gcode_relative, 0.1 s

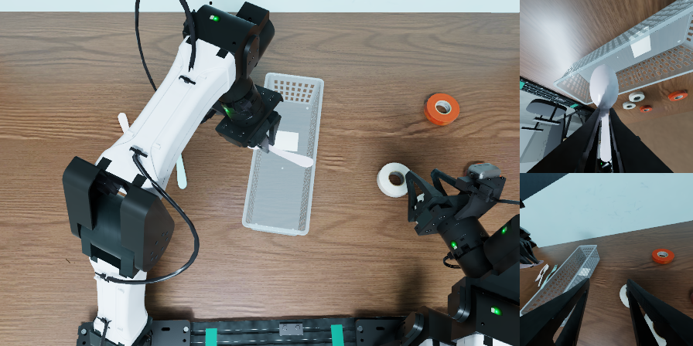R 260 -250 191, 92 26 -30, 16 -94 -30, 50. L 325 12 183, -21 -34 -92, 80 -59 3, 13. Camera 54 25 792, 34 0 -94, 0 -100 0

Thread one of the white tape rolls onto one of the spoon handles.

T1 G91 G1 X-2.5 Y-5.9 Z-13.5 A-1.3 B4.4 C-0.9 S80.3
T2 G91 G1 X0.0 Y0.0 Z0.0 A0.0 B0.0 C0.0 S0.0
